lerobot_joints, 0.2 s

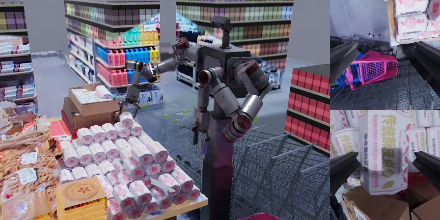R joints 150 -56 -116 -83 54 100 -47, 498 -269 248, 34 23 -91, 94 -11 33, 82. L joints 34 47 -66 -114 -80 129 -69, 323 461 329, 2 -3 -100, 0 -100 3, 82. Camera 938 1675 1020, -32 -88 -34, -94 34 0
{"right_j1.pos": 149.8, "right_j2.pos": -55.6, "right_j3.pos": -115.8, "right_j4.pos": -83.3, "right_j5.pos": 54.2, "right_j6.pos": 99.7, "right_j7.pos": -47.2, "right_grip.pos": 99, "left_j1.pos": 34.5, "left_j2.pos": 47.2, "left_j3.pos": -65.7, "left_j4.pos": -113.8, "left_j5.pos": -80.1, "left_j6.pos": 129.4, "left_j7.pos": -68.7, "left_grip.pos": 99}

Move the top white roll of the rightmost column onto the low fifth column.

{"right_j1.pos": 148.7, "right_j2.pos": -57.2, "right_j3.pos": -115.4, "right_j4.pos": -81.3, "right_j5.pos": 51.9, "right_j6.pos": 98.5, "right_j7.pos": -49.0, "right_grip.pos": 95, "left_j1.pos": 34.5, "left_j2.pos": 47.2, "left_j3.pos": -65.7, "left_j4.pos": -113.8, "left_j5.pos": -80.1, "left_j6.pos": 129.4, "left_j7.pos": -68.7, "left_grip.pos": 99}
